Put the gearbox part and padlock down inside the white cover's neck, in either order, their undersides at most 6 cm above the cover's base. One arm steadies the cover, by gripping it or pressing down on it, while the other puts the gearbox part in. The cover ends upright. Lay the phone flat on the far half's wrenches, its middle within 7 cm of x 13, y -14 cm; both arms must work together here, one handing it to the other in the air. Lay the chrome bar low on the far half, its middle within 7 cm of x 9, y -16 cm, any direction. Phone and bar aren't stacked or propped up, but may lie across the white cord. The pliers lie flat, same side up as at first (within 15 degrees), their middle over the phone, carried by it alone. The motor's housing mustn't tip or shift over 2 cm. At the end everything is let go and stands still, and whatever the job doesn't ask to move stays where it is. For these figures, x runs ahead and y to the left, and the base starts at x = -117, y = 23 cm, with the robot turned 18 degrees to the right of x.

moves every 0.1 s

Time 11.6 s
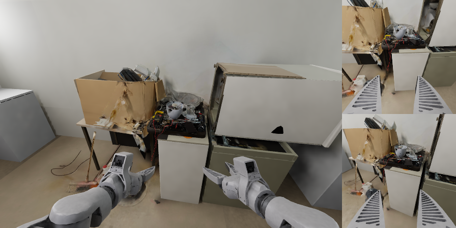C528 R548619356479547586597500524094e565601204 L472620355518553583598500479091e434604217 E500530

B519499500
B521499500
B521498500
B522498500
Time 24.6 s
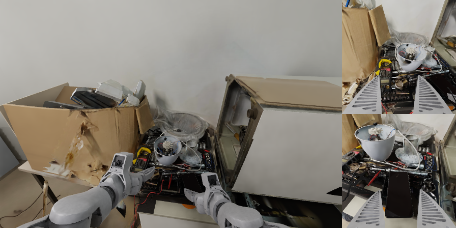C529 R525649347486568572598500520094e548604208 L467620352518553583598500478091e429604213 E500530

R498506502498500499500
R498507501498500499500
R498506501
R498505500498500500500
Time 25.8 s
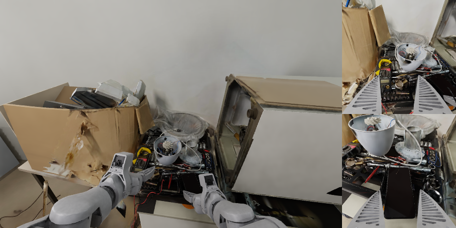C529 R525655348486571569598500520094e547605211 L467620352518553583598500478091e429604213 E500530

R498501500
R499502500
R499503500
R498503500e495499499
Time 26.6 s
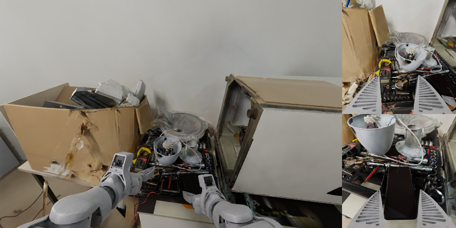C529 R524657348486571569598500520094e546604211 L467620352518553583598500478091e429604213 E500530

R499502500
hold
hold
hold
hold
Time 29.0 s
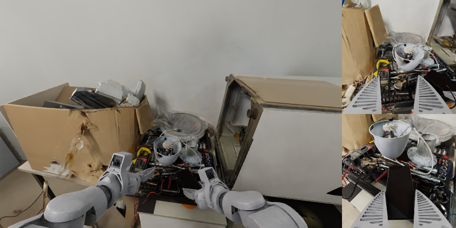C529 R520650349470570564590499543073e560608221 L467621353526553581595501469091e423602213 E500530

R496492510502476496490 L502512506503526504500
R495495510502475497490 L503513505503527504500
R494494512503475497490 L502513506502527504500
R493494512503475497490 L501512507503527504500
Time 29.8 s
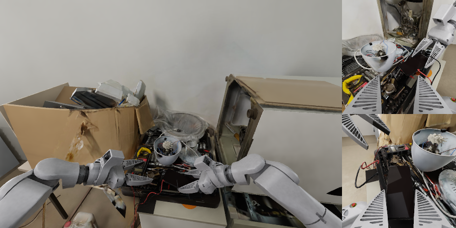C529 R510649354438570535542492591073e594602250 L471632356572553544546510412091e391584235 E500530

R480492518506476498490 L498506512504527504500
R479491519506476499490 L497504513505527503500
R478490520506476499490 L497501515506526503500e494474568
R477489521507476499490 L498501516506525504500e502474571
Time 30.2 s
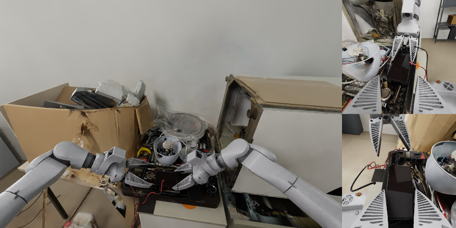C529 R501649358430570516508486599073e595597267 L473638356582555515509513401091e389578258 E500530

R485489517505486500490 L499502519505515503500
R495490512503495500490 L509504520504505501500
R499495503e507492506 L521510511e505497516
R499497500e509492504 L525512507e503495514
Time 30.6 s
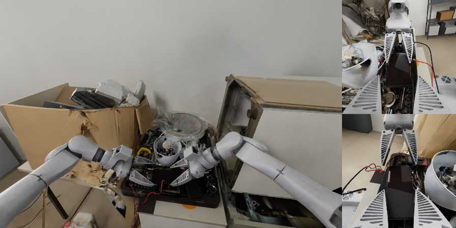C529 R498648361430570512500484599073e594594274 L478643360582556509500516401091e392575271 E500530

R501495503 L520511508
R499495501 L521511507
R497496499 L515507504
R497496499 L507500502e500495505
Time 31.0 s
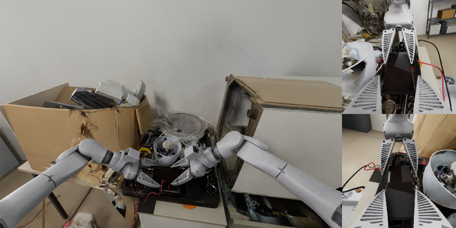C529 R499647362430570512500483599073e595593275 L485647361582556509500516401091e394576274 E500530

R497496499 L501498502e497493503
R497496499 L498496503
R498497500 L500497502
L500497502
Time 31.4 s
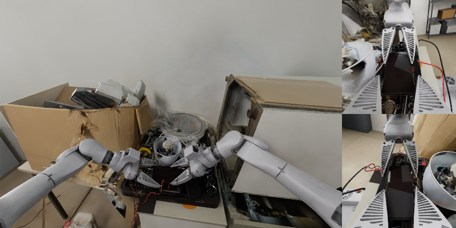C529 R498647361430570512500483599073e595593275 L485647362582556509500517401091e393575274 E500530

L500497501
L500497501
L501498501
L501498501
L501498501
L501498501
L501498501
L501498501
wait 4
L500499500500500500491
L500499500500500500491
L500500500500500500483
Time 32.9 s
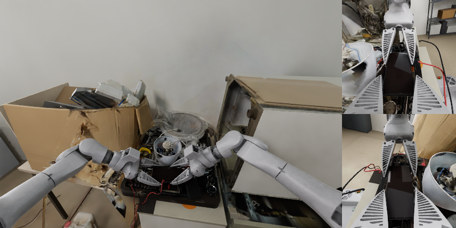C529 R498646362429570512500483599073e595593275 L485647362582556510500517401080e393574275 E500530

L500500500500500500483
L499500500500500500483
R500500498 L499500500500500500491
R500501498 L500500500500500500491
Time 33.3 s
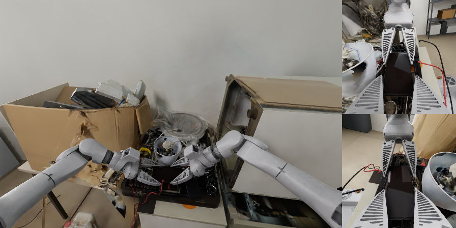C529 R498646362429570512500483598073e595593275 L485647362582556509500517401078e393575275 E500530

L500500500500500500491
hold
hold
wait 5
R500500498500500500521
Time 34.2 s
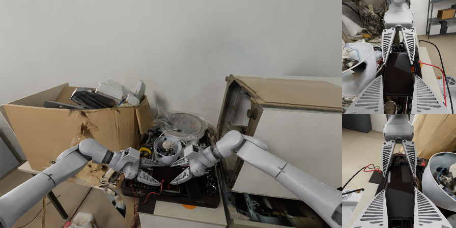C529 R498646362429570512500483598075e595593275 L485647362582556509500517401078e393575275 E500530

R500500498500500500521
R501501498500500500516
R502502499
R502502500
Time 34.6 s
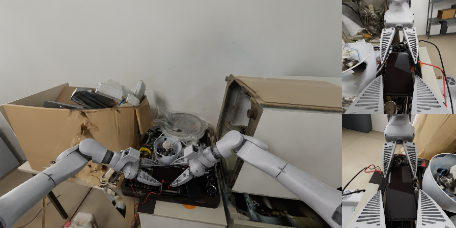C529 R498646361429570512500482598092e596593275 L485647362582556509500517401078e393575275 E500530

R501502500
R501502500
R502502500
R502502500
R511489498
R520476496
R527476494497507499500
R528483490494513498500 Le495489504
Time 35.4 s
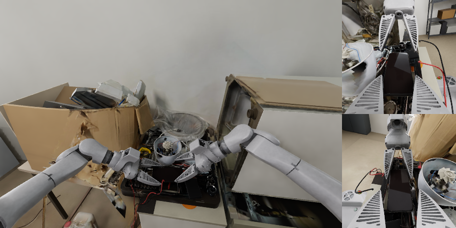C529 R504636360429569515505484599092e601590273 L485647361583556509500517401078e393574275 E500530

R529489486492517498500e524491481 Le494486505
R529491485492518498500e521492480 L495496504
R533493486492518498500 L475489498498496500490
R531495484491517498500 L455485490493493499490
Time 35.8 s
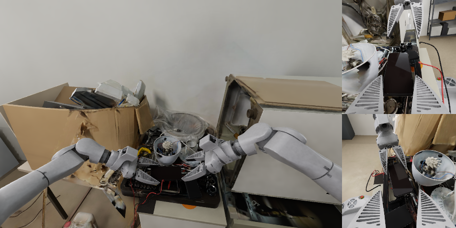C529 R514629356434571524528493596092e608588265 L480644362583555511503515401078e389569274 E500530

R532498484492517499495 L445491487491489500490
R534497485494518500495 L448496488491487500490e477469473
R536501484496518501484 L457500489493482500490e477465466
R536503483498518502484 L461501493495477501490
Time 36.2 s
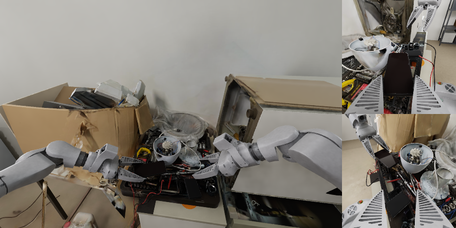C529 R528624353441571537550497586076e609591255 L462638362580554526526507404078e381557263 E500530

R537505482499518503484 L467507489495476501490
R538507482499518504484 L468512486493477501490
R538508483499518504484e491509444 L473513490493478500490e495470474
R540508484500518504484e488507446 L477513495494478500490e497486473
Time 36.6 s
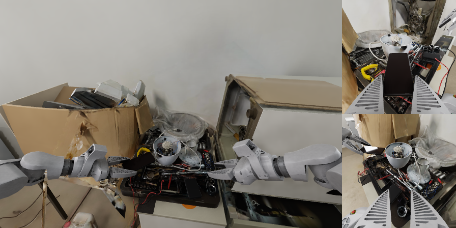C529 R541623350447567551568498573052e606595238 L451634365570554548554505416078e377543253 E500530

R524509487499511502484 L486523509493477499490
R507508491498504501484 L493528524494478499490
R504504498499502500492 L502505551499478500490e505547501
R505504499 L511491563502478500490e510559506
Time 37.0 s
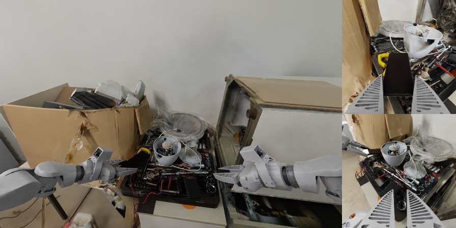C528 R546624347449566555574500567030e604596230 L446644377548558566581500441078e378553251 E500530

R505504500e508494498 L523495553500477499490
R506503500e510492499 L527494548499477500490
R507504500 L530495543499479500490
R506504500 L529496543500480499490
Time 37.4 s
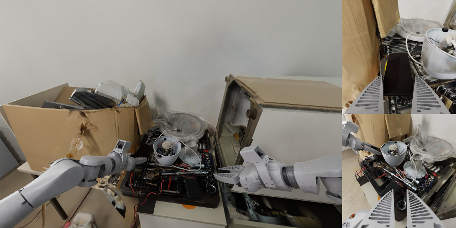C528 R546624347450566556574500567030e606595229 L454646394523560576595501470078e388575260 E500530

R505503501 L525499550500486498490
R505503501 L521504556499491499490
R505503500e508493499 L514503561498495500490
R505503500e510492499 L516502561496497500490
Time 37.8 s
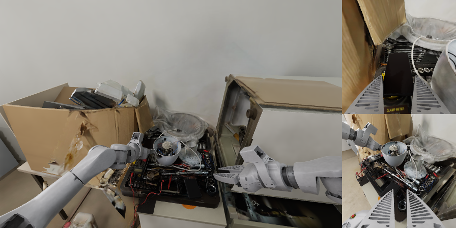C528 R546624347449566556574500567030e607594229 L461651414514564576598500482078e404583279 E500530

R507504501 L513504557
R506503501 L513506553
R505502501 L509505545504500498490
R505502501 L508503540507500498490e523497519
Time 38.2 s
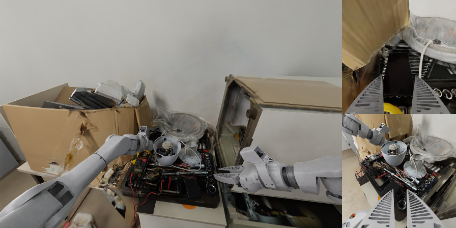C528 R546624347450566555574500567030e608593229 L464655433514563577598500482078e415579294 E500530

R505502501e509492499 L506504531506500499490e521499514
R505502501e510490499 L509505523504500498490
R507504501 L507503521503500498490
R506504500 L506502521503500499490
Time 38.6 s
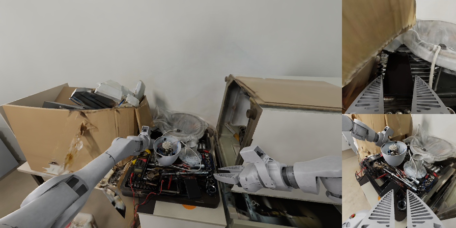C528 R546624347450566555574500567030e610591228 L466658441514559580598500482078e422579299 E500530

R506503501 L504499513
R506503501 L503497506
R505502501 L502498502
R505502501 L502498501
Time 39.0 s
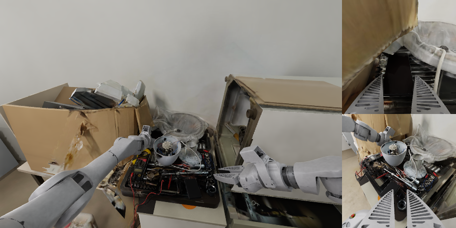C528 R546624347450566555574500567030e610591228 L467658444514558580598500483078e424577301 E500530

R505502501 L502498501
R505502501
R505502501
R505502500
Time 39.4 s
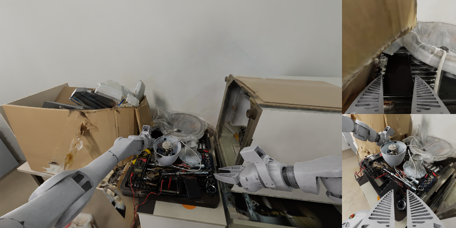C528 R547624347450566556575500567030e610590228 L467658444514558580598500483078e424577301 E500530

R503502500
R502503499
R501502499
R501502499
R501502499
R501502499
R501502499
R501502499
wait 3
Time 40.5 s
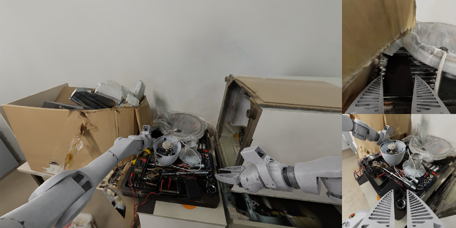C528 R547625347450567556575500566030e610590228 L467658444515557581598500482078e424577301 E500530

hold
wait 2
L500500500500500500514
L500500500500500500512
L500501500500500500509
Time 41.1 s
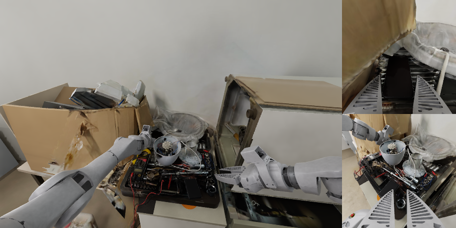C528 R547625347451567556575500566030e610590228 L467657444515557581598500482087e424577301 E500530

L500501499
hold
L499501499
L496494488
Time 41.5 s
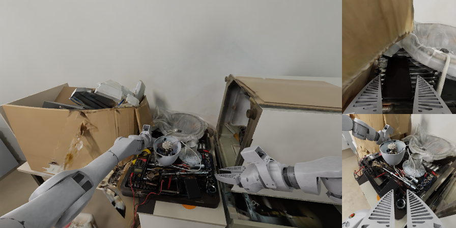C528 R547625347451567556575500566030e610590228 L468656444515556581598499482087e423578300 E500530

L495486477497500501500
L491488458496500501491
L488491446497500501491
L487496438498500501483
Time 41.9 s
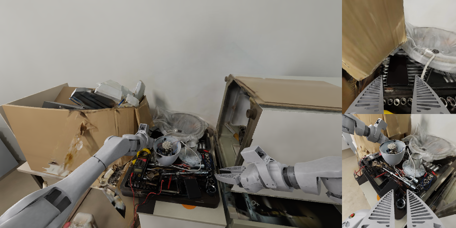C529 R547625347451567556575500566030e610590228 L465648430515558580599499483075e412583288 E500530

L487498437498501501483
L489498437498501501483
L489498437499500501492e478513447
L493498436500500501500e482512445
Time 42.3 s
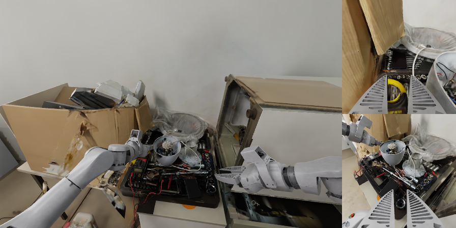C529 R547625347451567556575500566030e610590228 L461642408515557581599499483055e401587269 E500530

L498500434
L506500435497504501500
L512499438495506502500
L522498443494508502500
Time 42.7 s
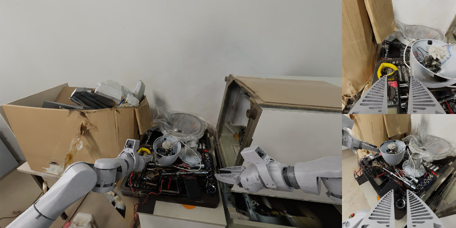C529 R547625347451567556575500566030e610590228 L464639385518559579598499478055e396588254 E500530

L530497447493509502500
L539497458493509503500e512512500
L546496468494508503500e522519513
L556493481495507501500
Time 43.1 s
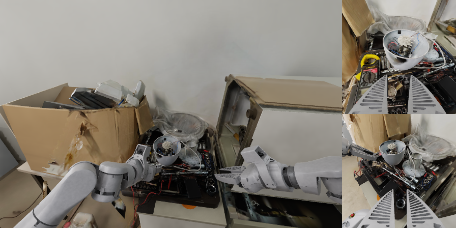C529 R547625347451567556575500566030e610590228 L478638370524566571595500468055e399591253 E500530

L557492491496506501500
L557495501498505501500
L558498506499504501500e535507540
L554504515499503500500e530500540
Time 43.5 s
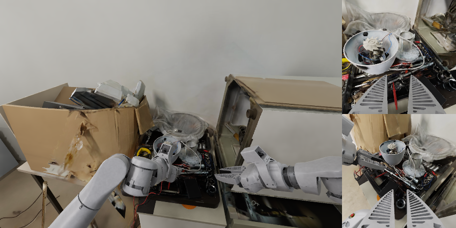C529 R547625347451567556575500566030e610590228 L504639367528570565592500460055e415597268 E500530

L548507525500503500500
L537514529502503499500
L529518529503503498500
L519523529503502498500
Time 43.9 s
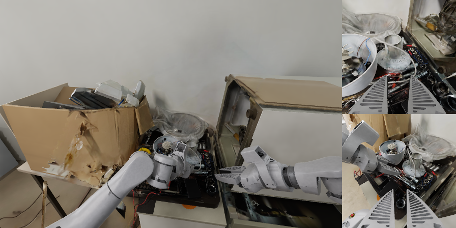C529 R547625347451567556575500566030e610590228 L519645377533568565590499456055e422595279 E500530

L515525531503502499500
L507515520
L500504509e504500502
hold
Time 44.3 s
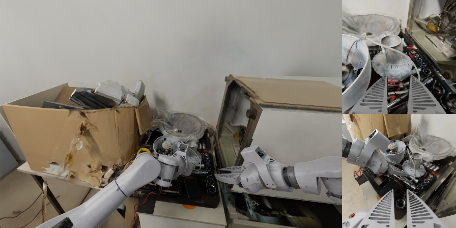C529 R547625347451567556575500566030e610590228 L522650384534566567589500455055e423594283 E500530

L500503498
L499503497
L499503498
L499502499
